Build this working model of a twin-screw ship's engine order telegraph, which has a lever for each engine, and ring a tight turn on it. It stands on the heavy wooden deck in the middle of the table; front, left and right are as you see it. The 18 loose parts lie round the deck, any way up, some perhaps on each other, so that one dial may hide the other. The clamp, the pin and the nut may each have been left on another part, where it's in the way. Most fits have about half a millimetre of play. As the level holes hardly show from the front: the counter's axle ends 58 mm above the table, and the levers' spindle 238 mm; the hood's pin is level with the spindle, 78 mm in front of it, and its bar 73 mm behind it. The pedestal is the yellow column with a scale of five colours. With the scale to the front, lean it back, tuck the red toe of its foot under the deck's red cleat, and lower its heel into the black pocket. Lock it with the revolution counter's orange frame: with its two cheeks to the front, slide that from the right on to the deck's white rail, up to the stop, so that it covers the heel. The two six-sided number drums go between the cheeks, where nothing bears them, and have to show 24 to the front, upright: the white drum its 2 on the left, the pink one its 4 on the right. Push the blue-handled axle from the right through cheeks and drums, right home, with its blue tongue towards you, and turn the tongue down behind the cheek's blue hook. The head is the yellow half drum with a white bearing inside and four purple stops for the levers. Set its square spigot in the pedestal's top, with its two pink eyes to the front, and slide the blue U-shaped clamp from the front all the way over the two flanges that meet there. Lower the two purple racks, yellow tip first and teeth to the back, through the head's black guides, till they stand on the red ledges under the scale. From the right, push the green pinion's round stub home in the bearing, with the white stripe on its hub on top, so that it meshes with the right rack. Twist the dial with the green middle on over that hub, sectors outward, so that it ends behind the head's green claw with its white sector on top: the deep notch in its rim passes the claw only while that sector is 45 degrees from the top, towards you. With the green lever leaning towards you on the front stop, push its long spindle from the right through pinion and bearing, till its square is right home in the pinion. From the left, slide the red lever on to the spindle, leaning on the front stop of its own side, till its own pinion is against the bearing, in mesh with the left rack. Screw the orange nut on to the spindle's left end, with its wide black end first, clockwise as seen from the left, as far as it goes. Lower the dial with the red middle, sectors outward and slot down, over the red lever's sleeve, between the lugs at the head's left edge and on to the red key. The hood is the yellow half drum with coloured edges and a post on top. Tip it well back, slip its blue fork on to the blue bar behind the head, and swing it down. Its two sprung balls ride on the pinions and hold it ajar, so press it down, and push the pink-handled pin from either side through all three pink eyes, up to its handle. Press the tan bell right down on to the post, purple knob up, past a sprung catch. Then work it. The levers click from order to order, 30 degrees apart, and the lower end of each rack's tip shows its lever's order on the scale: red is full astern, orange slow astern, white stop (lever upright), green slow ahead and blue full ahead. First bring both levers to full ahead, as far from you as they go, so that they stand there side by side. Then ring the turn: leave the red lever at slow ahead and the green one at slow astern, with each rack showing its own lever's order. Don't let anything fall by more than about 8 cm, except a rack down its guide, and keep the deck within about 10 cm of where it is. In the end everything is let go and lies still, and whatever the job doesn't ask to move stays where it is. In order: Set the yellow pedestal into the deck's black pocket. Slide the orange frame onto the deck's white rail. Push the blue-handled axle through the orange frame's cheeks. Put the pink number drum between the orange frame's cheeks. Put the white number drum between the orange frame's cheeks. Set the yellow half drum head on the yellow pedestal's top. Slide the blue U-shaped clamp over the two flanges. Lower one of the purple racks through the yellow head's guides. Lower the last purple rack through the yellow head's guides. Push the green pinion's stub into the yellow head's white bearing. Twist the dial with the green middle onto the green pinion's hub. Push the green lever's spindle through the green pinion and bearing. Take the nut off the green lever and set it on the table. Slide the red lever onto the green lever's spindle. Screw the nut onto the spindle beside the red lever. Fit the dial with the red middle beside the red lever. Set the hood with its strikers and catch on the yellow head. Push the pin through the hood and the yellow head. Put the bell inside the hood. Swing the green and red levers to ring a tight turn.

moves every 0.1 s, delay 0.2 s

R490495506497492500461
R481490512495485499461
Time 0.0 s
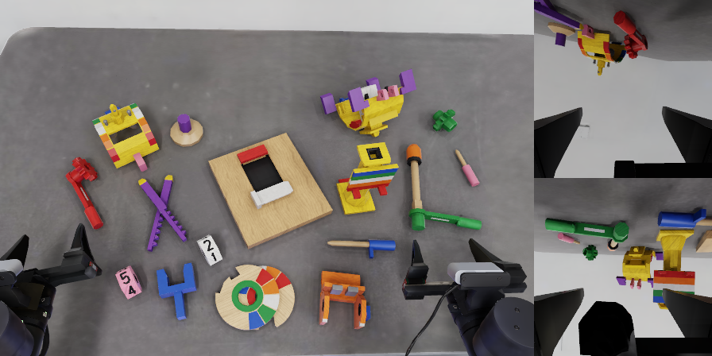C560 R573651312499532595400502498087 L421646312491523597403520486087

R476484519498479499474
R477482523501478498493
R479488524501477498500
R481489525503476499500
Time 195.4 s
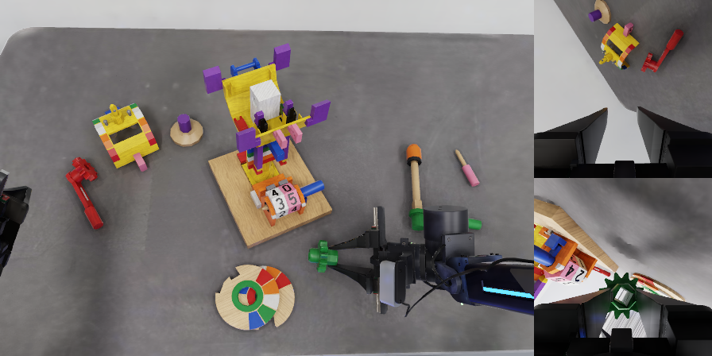C560 R529667310411541520503550413027 L422621313501559581451571449031

R500502497
R500502497
R501503497
R501503497
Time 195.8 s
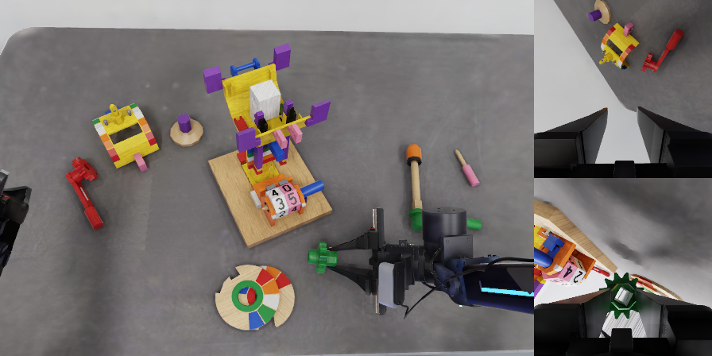C560 R528668309411541520503550414027 L422621313501559581451571449031

R501502498
hold
hold
hold
R500504499499496499490
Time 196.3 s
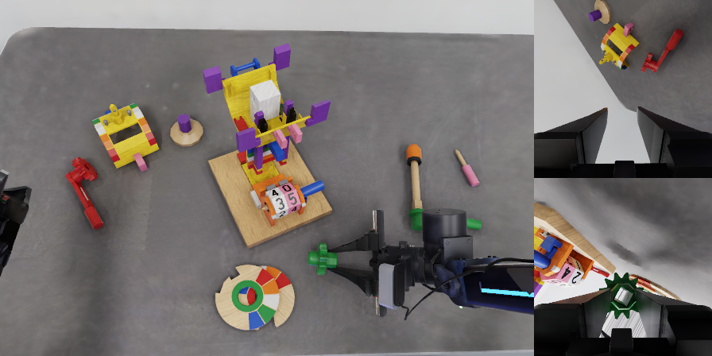C560 R529668309411541520503549413027 L422621313501559581451571449031

R500508499498493498490
R499509499499494498490
R499509498500497499490
R499505500
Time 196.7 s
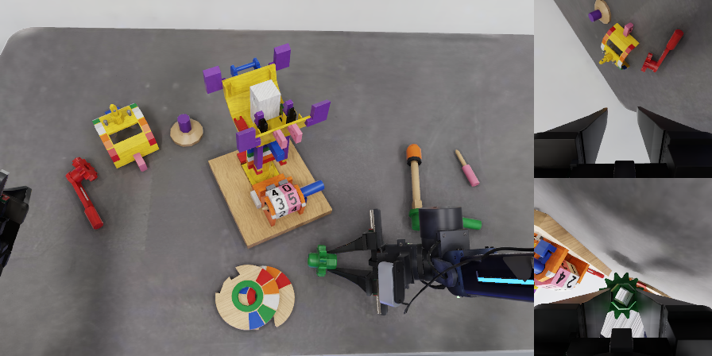C560 R529670309411543515508547412027 L422621313501559581451571449031

hold
R500501500501499500515
R500501500501500500515
R500501500500500499513
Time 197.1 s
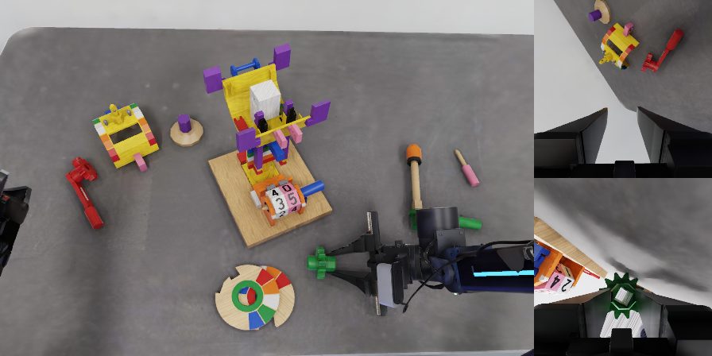C560 R529672308411543514509547412027 L422621313501559581451571449031

hold
hold
hold
hold
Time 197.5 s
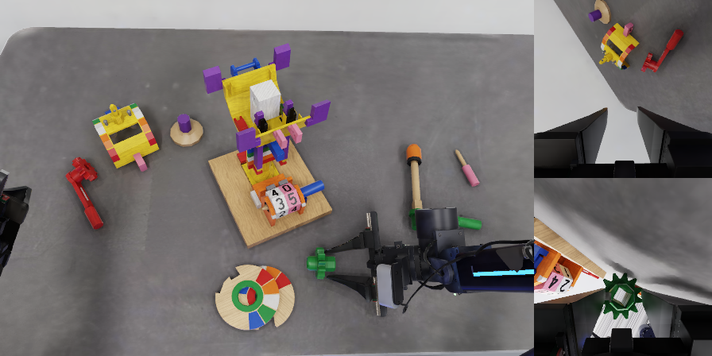C560 R528672308411543513510547412041 L422621313501559581451571449031

R507497500
R512495499
R513494497
R507495496
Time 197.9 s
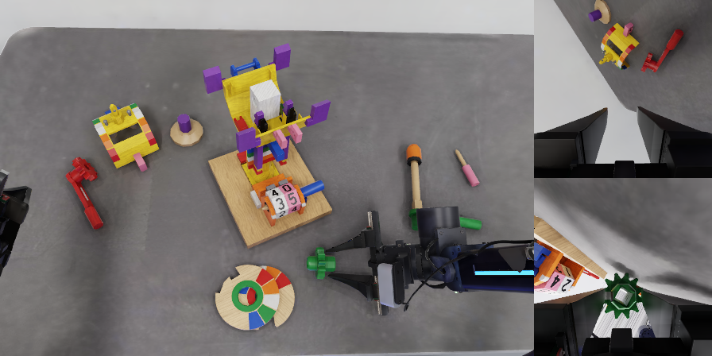C560 R530671309411544514510547413041 L422621313501559581451571449031

R505496496
R506495497
R507495498
R506495497
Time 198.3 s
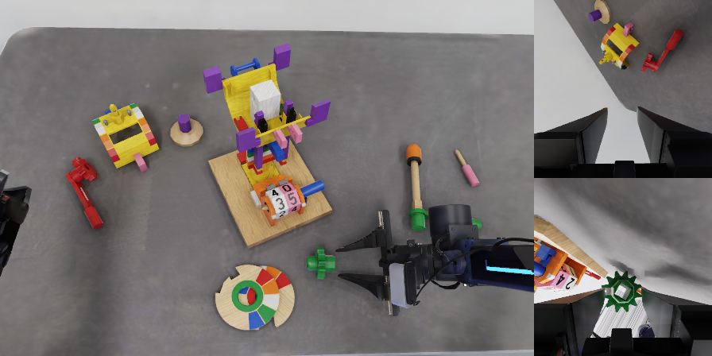C560 R534670308412545514510547412041 L422621313501559581451571449031

R506495497
R505495497
R503496498
R500497498
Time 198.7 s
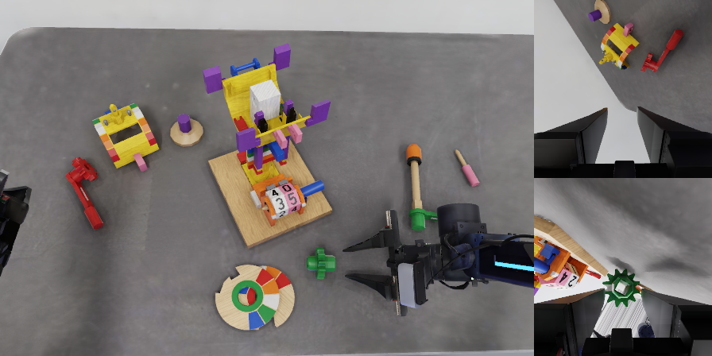C560 R536669308412545514510547413041 L422621313501559581451571449031

R499497499
R499497499
R499498499
R499498499
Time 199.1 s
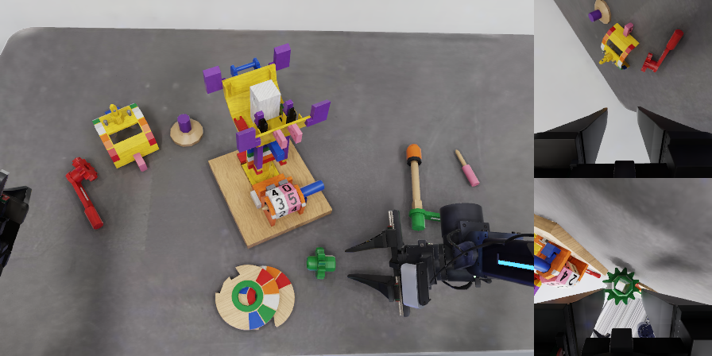C560 R537669308412545514510548413041 L422621313501559581451571449031

hold
hold
hold
hold
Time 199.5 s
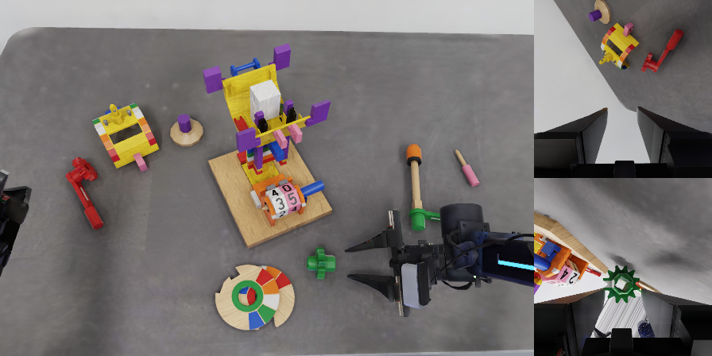C560 R537668307411544514510548413041 L422621313501559581451571449031

R500500499500503500500
R499501499501507499500
R498500499502510499500
R499499502502511498500
R500499504501508499500
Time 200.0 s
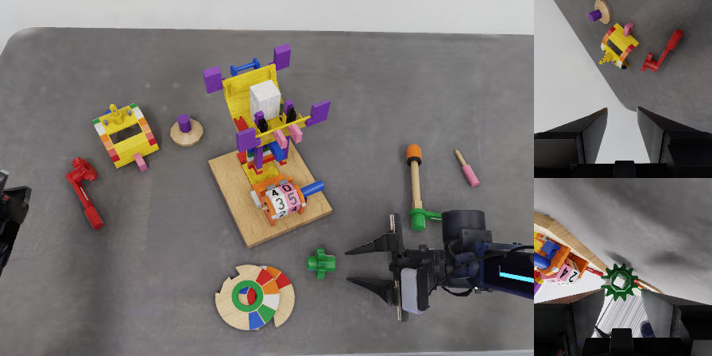C560 R536668306412543518506548412041 L422621313501559581451571449031

R501500504500504499500
R501501502
R501502501
R501502501
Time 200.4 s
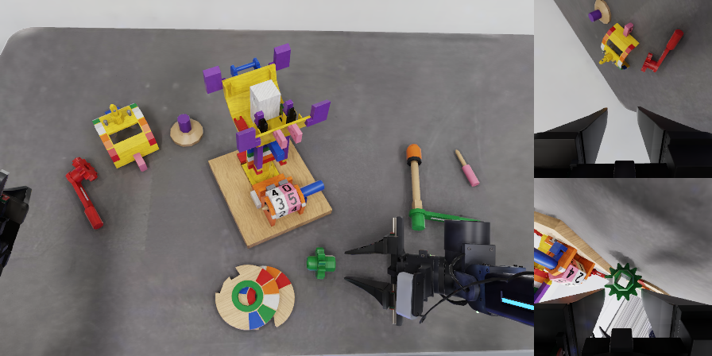C560 R536667306413543525500549413041 L422621313501559581451571449031

R501502501
hold
hold
hold
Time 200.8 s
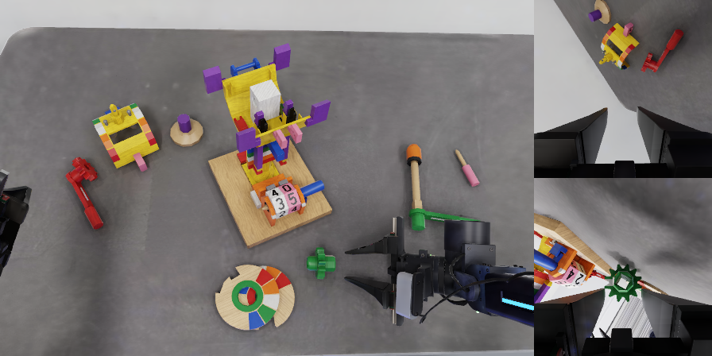C560 R536668307414544525499549413041 L422621313501559581451571449031

hold
R492503502
R485507504
R484508507
R486506508
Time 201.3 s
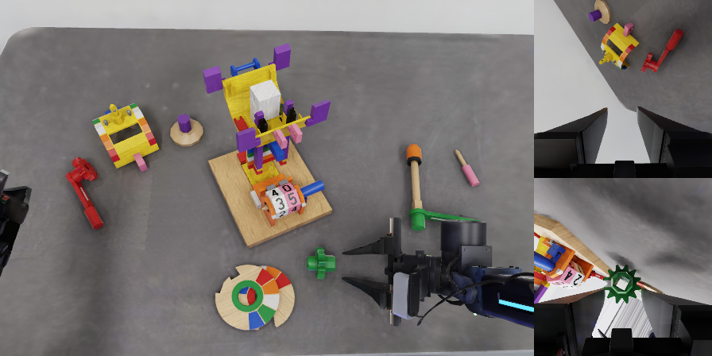C560 R534669306414544524500549413041 L422621313501559581451571449031

R489504506
R491504505
R495503503
R498501502
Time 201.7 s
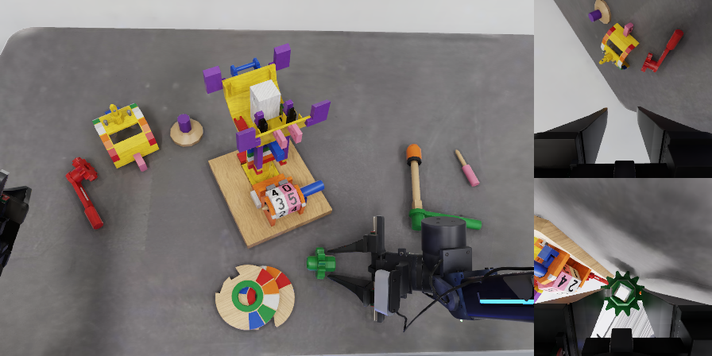C560 R529671308414544525500549413041 L422621313501559581451571449031

R500500501500500500460
R500501500500500500460
R500501500500500500473
R500501500500500500474
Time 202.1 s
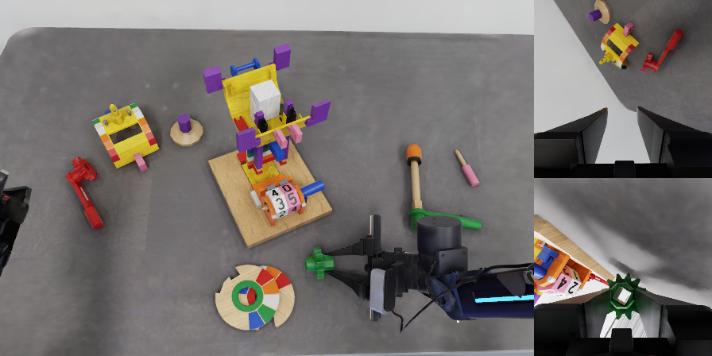C560 R528671309414544525500549413027 L422621313501559581451571449031

R500501500500500500474
R501501500500500500474
R501493500
R501486499
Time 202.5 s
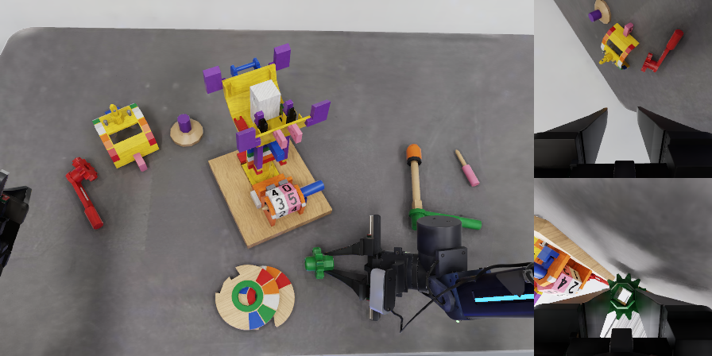C560 R528671309414544525500550413027 L422621313501559581451571449031

R500475500
R499469500
R499479500
R500493499
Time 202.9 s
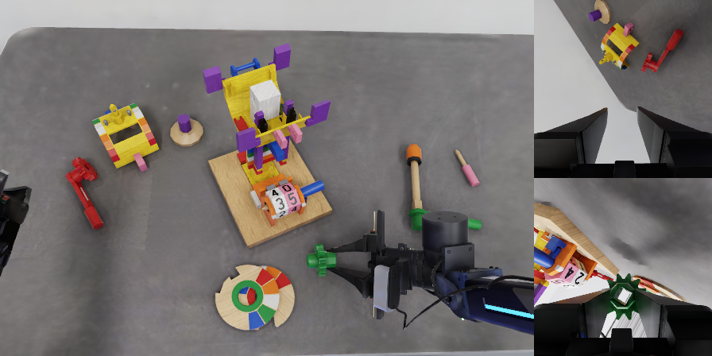C560 R528667309414544526499549413027 L422621313501559581451571449031

hold
R500498501
R500497501
R500497501
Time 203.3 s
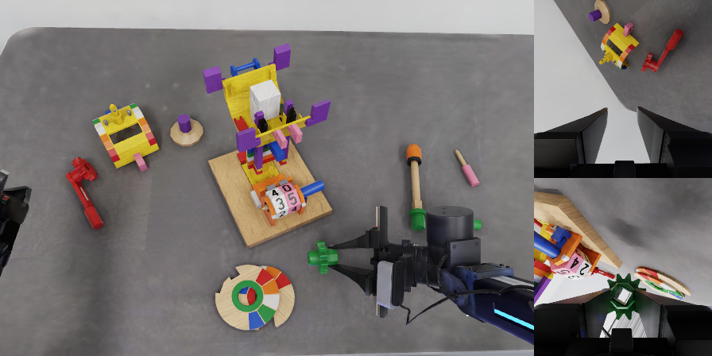C560 R528662308414545525500549413027 L422621313501559581451571449031

R499497501
R499498501
hold
hold
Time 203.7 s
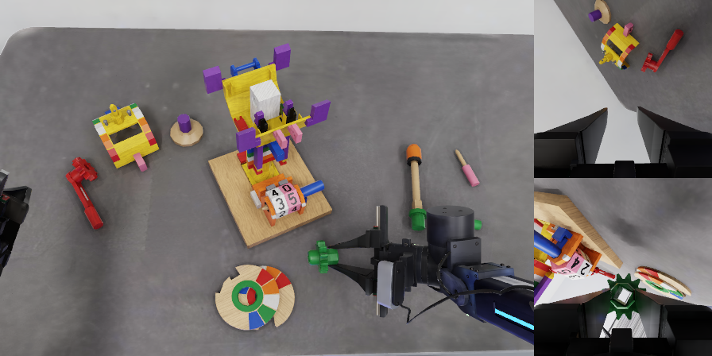C560 R528662309414545525500549413027 L422621313501559581451571449031

R508484515505504501490
R516469530510509502490
R517458537513510503490
R514456536512508504490
R511453535512506504490
R509451533512505504490
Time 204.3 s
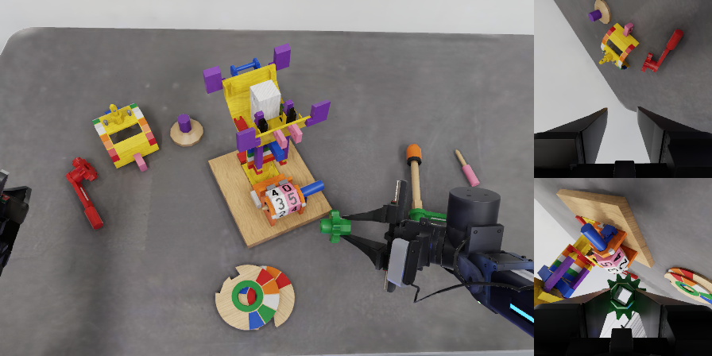C560 R533650320416538539490560421027 L422621313501559581451571449031

R506450531512504505490
R505449531513503505490
R502449531513501504490
R500449530513500504490
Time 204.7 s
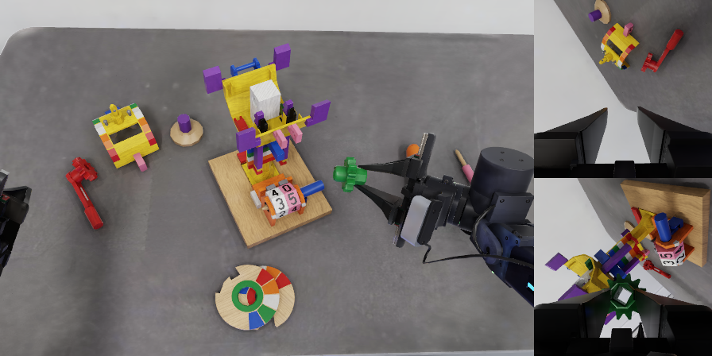C560 R536631333417526550482572433027 L422621313501559581451571449031

R497449529514499504490
R496450529515499504490
R492450530516497504490
R490451530516496504490
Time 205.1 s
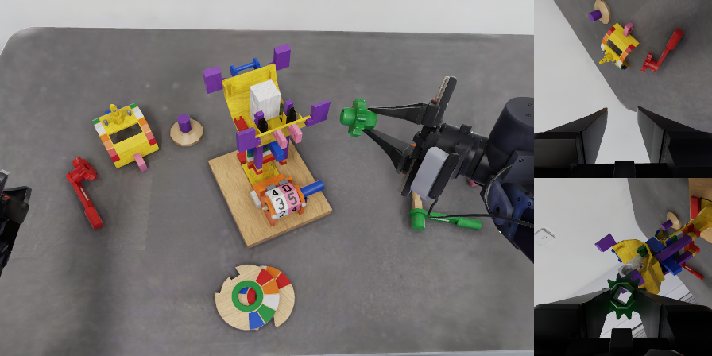C560 R536611345416512553479583448027 L422621313501559581451571449031

R487456530517495504490
R485461529517495504490
R482473528517493503490
R480481527517492502490
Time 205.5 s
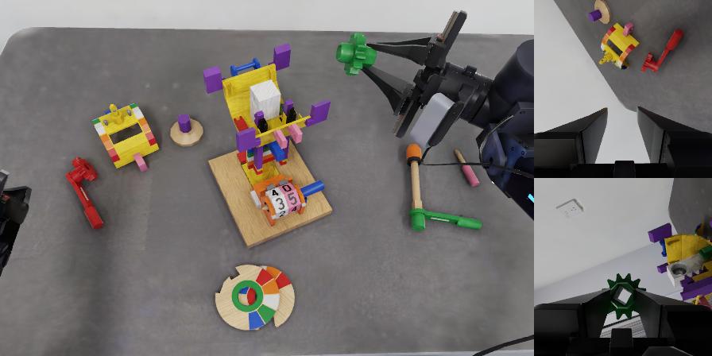C560 R532593356413497549478592467027 L422621313501559581451571449031

R479500524516491500490
R478513522514490499490
R482527515511490498490
R487534509508491497490
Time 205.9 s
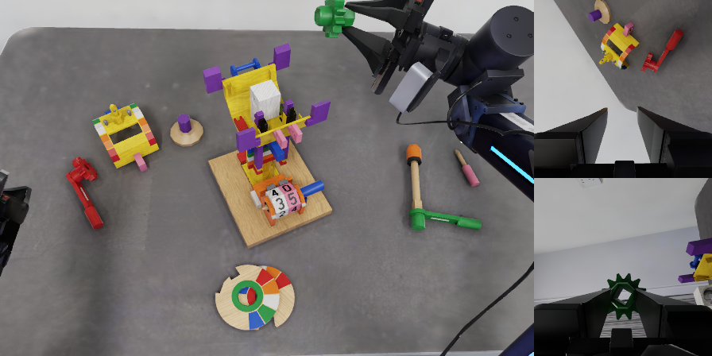C560 R525587365408487537480597485027 L422621313501559581451571449031

R491532506506493497490
R494534502504493497490
R496536499503493497490
R497536498502494496490
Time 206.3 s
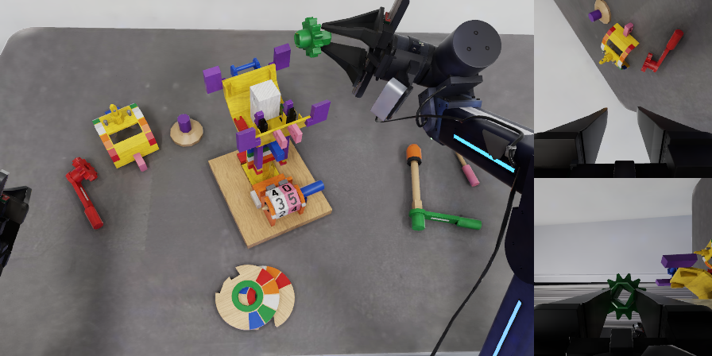C560 R519599368403487521486599494027 L422621313501559581451571449031

R499524500500497498490
R498520499499498498490
R497520497498499499490
R496522497498498499490
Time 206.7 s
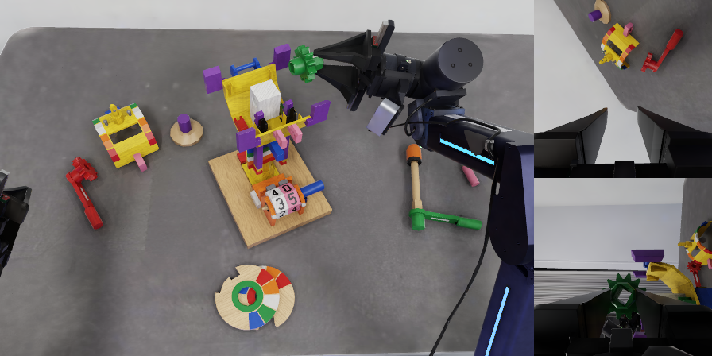C560 R517609366401490512490599498027 L422621313501559581451571449031

R496520498498498499490
R495514498
R494509498
R493507499
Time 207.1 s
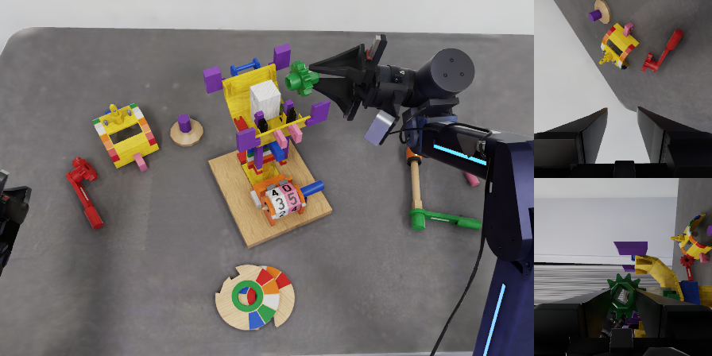C560 R516614364401492509492600498027 L422621313501559581451571449031

R494505500
R494504501
R494504501498502500490
R496503502498502500490
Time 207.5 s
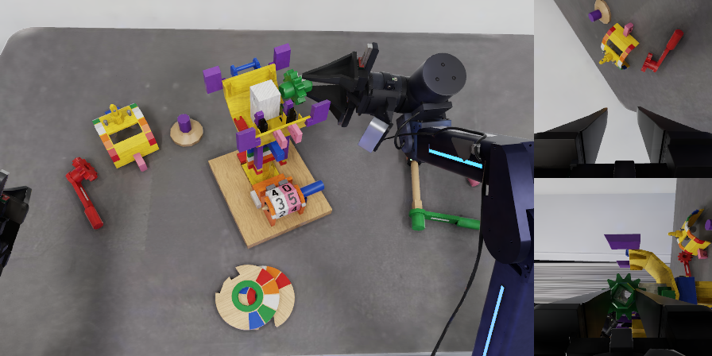C560 R514616362401493507493600498027 L422621313501559581451571449031

R499503504498502500490
R501503505498503500490
R501503504497503500490
R501502504497503501490
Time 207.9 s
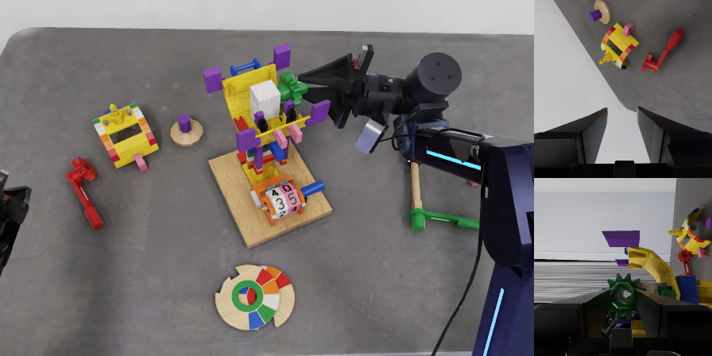C560 R512616361400493507493600498027 L422621313501559581451571449031

R501503505498503501490
R500502504
R500503503
R500503502
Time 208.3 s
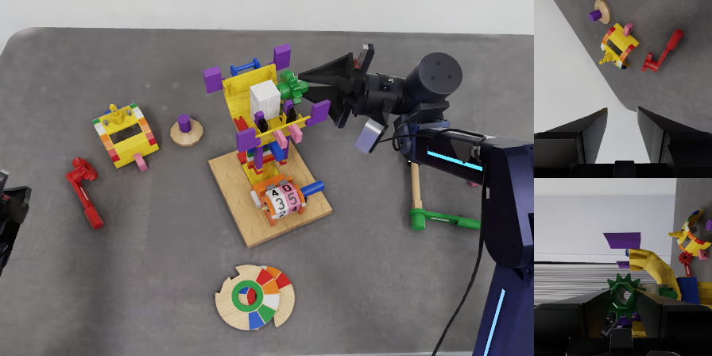C560 R512616362401493508493600498027 L422621313501559581451571449031

R500503501
hold
hold
hold
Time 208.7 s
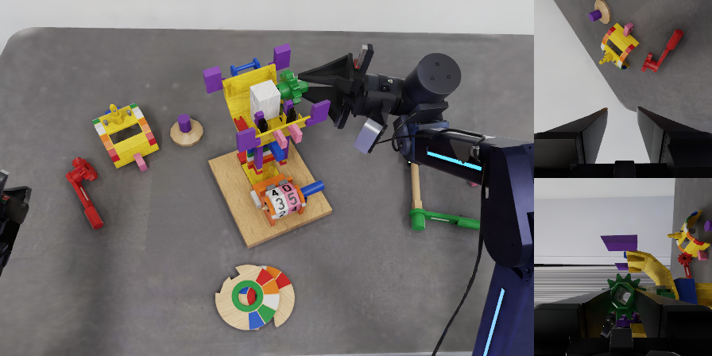C560 R512617362401493509493600496027 L422621313501559581451571449031

hold
R498500498
R496500496
R493500495
R492497495
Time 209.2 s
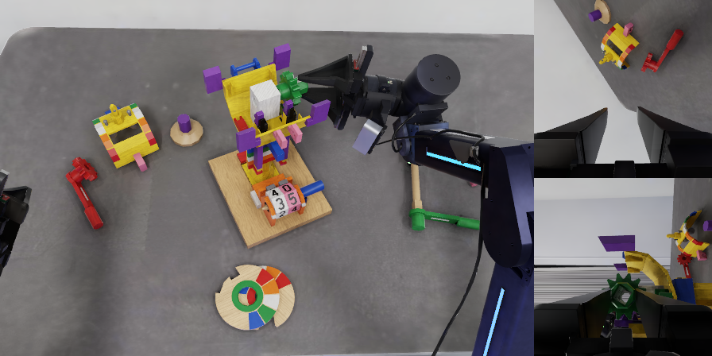C560 R512618362401493510493600495027 L422621313501559581451571449031

R492496494
R491497493
R493498494
R491499493500497500490
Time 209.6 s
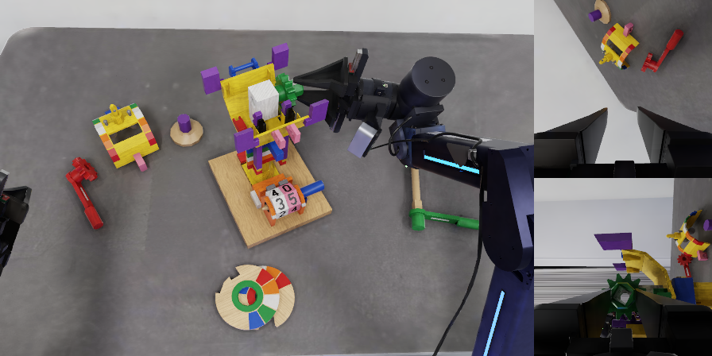C560 R511618361401493511492600496027 L422621313501559581451571449031

R490499492500496500490
R491500492500496500490
R494500495
R498500497
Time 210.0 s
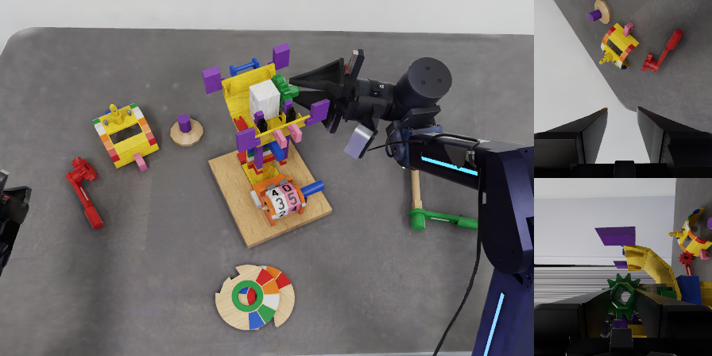C560 R508617360401493510492600496027 L422621313501559581451571449031

R498500497
R499500497
R498500497
R499499498
R499499498
R499500498
R499500498
R499500498
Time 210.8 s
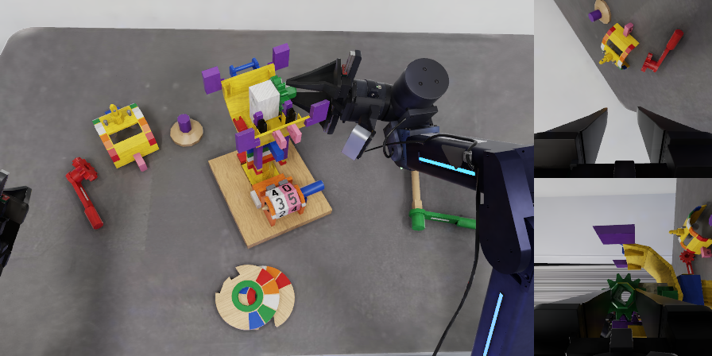C560 R508617360401492509492600496027 L422621313501559581451571449031

R499500498
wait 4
R501500500500500500490 L513507505494504496527
R502500502500501500490 L526514510489507491527
R502500502 L520511507491505493516
R502500502500501500516 L521511504491505493500
R502500502500501500516 L528513505489506492500
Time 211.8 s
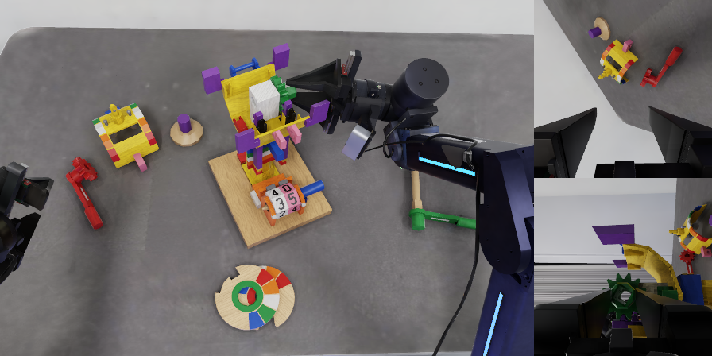C560 R508617359401492509492600496027 L427624315509565575452569446056

R502500502500501500513 L523512504490505493500
R502499503 L524513502489504494500
R502499503 L529514501488505494500
R501499503 L525514501489504495500
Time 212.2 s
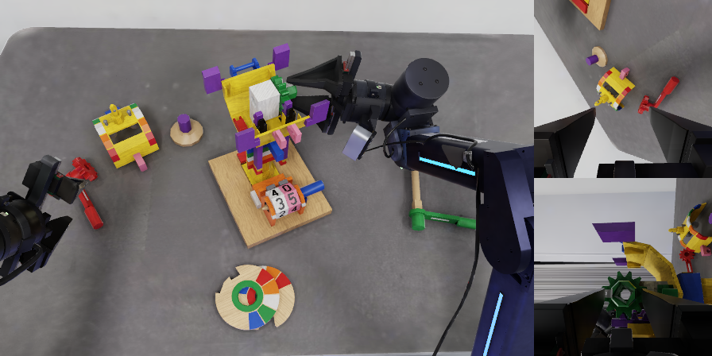C560 R508617359401493508492600496041 L436629317520573566454566441057

R501499502 L525514498488504496500
R501499502 L530515497487505496500
R501499502 L526515496488504496500
R507499501 L526516494488503497500
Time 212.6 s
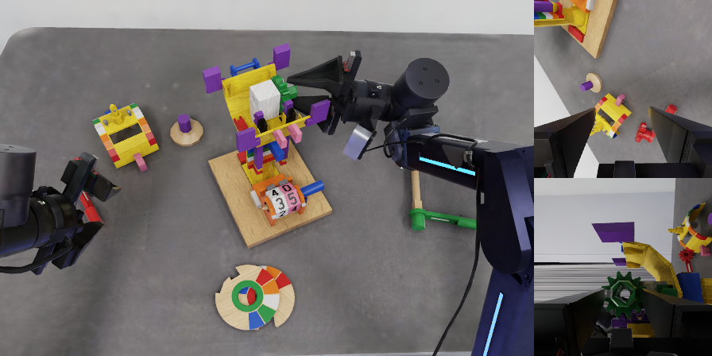C560 R508617359401493508492600496041 L447635317528580552452559435057

R514500500 L529517492486504498500
R516501499 L528517492487504499500
R516502498 L526517489487503500500
R517502497 L528518487486503500500
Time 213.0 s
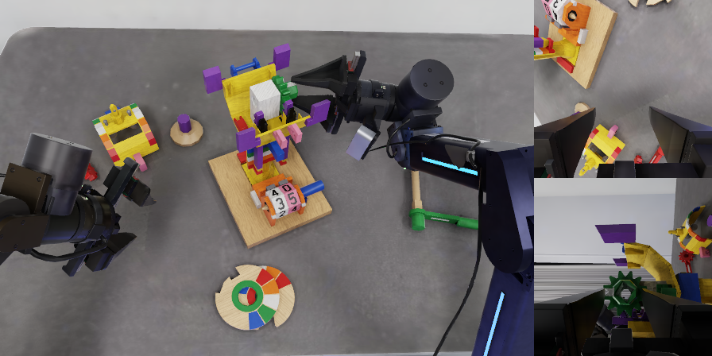C560 R511617360401492509492600497041 L457642315534587537449550429057

R515503497 L527518486486503500500
R509503498 L526519483486503501500
R503503498 L526519481486503503500
R500504498 L525520481486503503500
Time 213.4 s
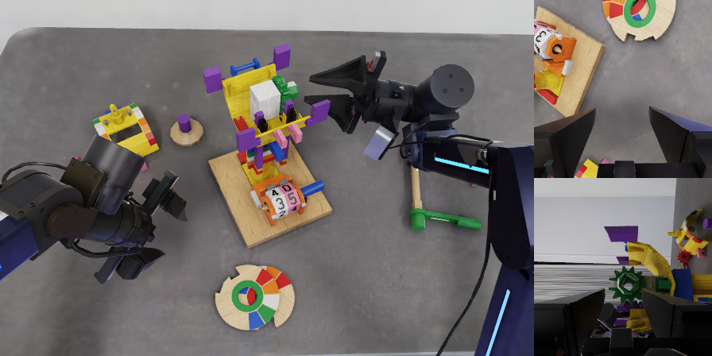C560 R517617359401492510492600498041 L468648311535591520445538425057

R504495501495504500500 L523520479487502504500
R507486504492507501500 L522520476487502505500
R510479507490510502500 L522520475487502506500
R511480507490511503500 L519521473487502507500
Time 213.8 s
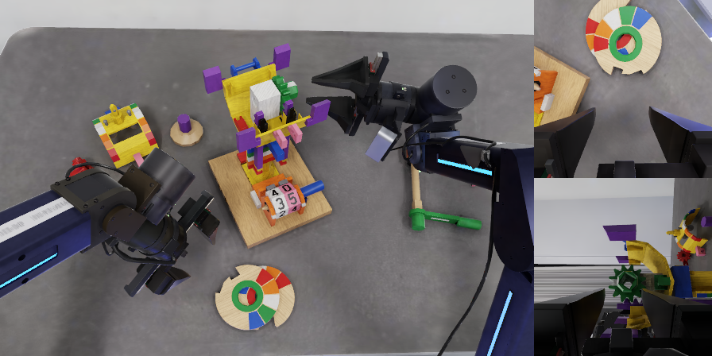C560 R518616359401492512492600495041 L478656304532595504440524424057

R511483506489511503500 L518522471487502508500
R512483506490511502500 L517522470487502508500
R508490504493507501500 L509514480491501506500
R511489503491509502500 L501505491496500504500
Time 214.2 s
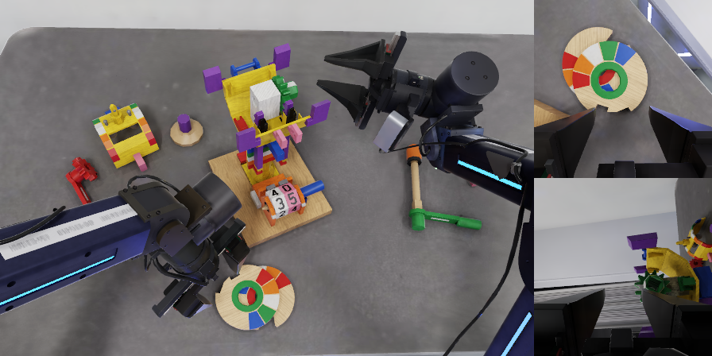C560 R521608361404491525487598486041 L487664294525596489435508425057

R515485502489513503500 L497501498498499502500
R520479501487516503500 L497501498
R521482500486517503500 L497502498
R522490498485517502500 L497502498
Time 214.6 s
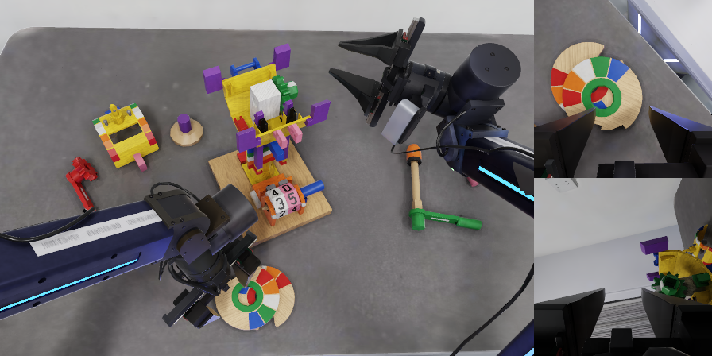C560 R526601362408493539483596477041 L489666291522596485434503425057

R522493497486517502500 L497501498
R524495494486516502500 L498500499
R524497491486516502500
R525500488486517501500
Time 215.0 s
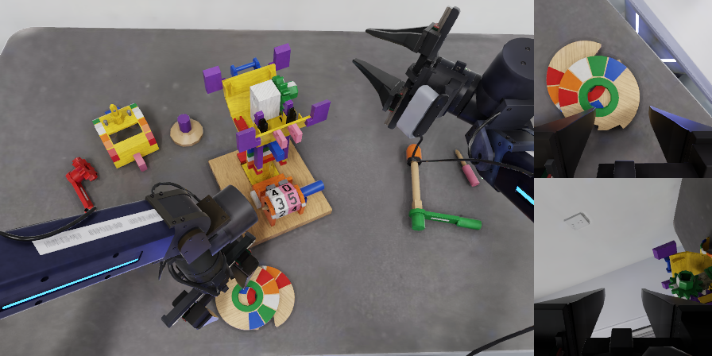C560 R534596360419498558475591467041 L488666291521596483434501425057

R525502486486517501500
R526506484487517501500
R526508482487517501500
R526511479487517500500
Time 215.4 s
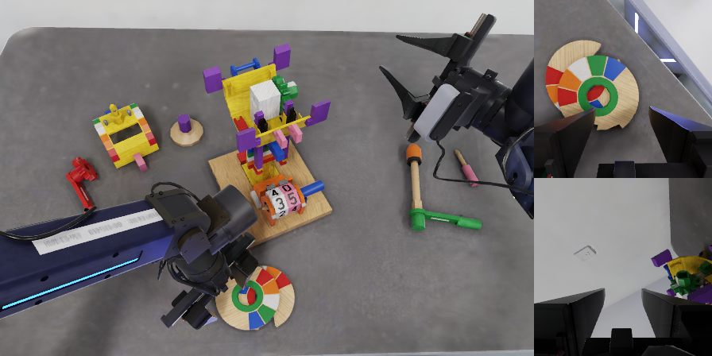C560 R541595356431507572467585460041 L488666291521596483434501425057

R526512477487517500500
R526515474487516499500
R526516473488516499500
R517512482492511500500
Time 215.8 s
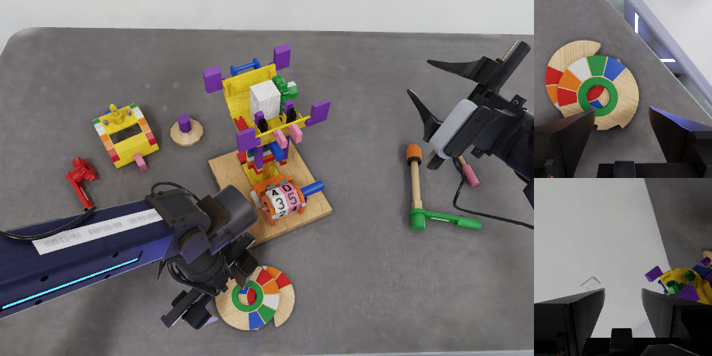C560 R552598347451522584457578455041 L488666291521596483434501425057

R516512482493510500500
R519514477492512499500
R517511479493510499500
R517513478493510499500
